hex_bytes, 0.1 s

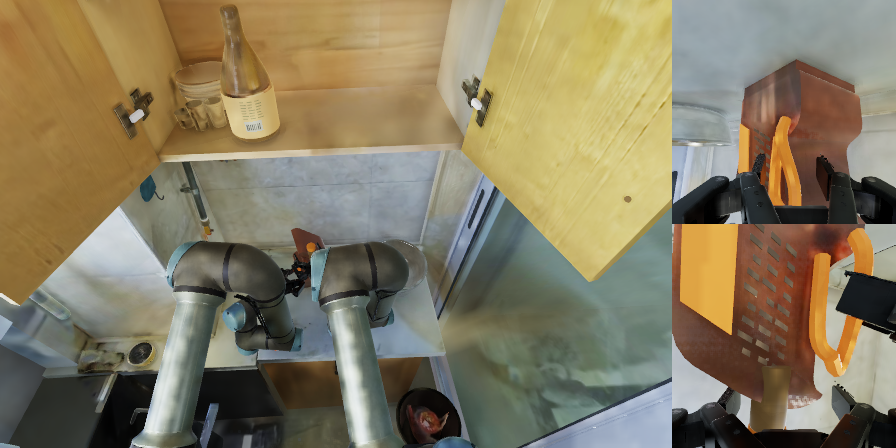R -135 915 734, -44 3 90, -89 9 -44, 87. L -166 999 689, 56 33 76, -81 0 59, 52. Camera 1123, -2 73 69, 100 3 0

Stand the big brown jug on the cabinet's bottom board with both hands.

7FF8007FB8008008007727FD803804800800800DDC
